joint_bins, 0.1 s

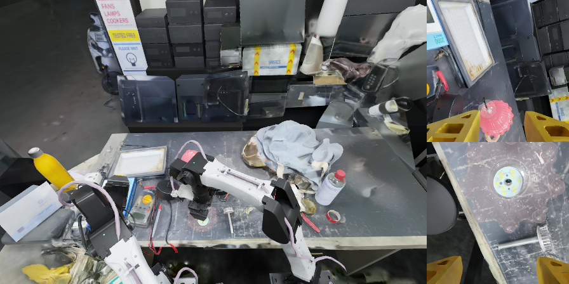R joints 55 119 113 -85 1 -15, 225 93 156, -1 -2 -100, 94 -33 -1, 51. L joints 42 44 49 -31 26 -54, 250 359 295, 89 22 -41, 46 -30 84, 31. Camera -114 49 842, 70 0 -71, -3 -100 -3

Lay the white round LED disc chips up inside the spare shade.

done
